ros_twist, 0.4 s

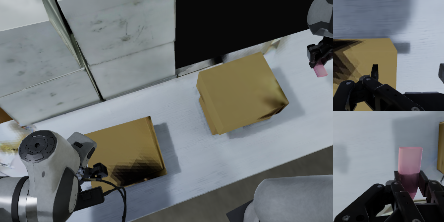R 335 -647 198, -1 0 -100, 25 97 0, 30. L 326 143 100, 0 0 -100, 16 99 0, 88. Camera 68 5 951, 39 -19 -90, -43 -90 0

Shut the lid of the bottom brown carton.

right_twist: {linear: {x: 0.000, y: -0.032, z: -0.256}, angular: {x: 0.00, y: 0.00, z: -0.14}}
right_gripper: {position: 0.000}
left_twist: {linear: {x: -0.001, y: 0.000, z: 0.007}, angular: {x: 0.00, y: -0.01, z: -0.01}}
left_gripper: {position: 0.088}
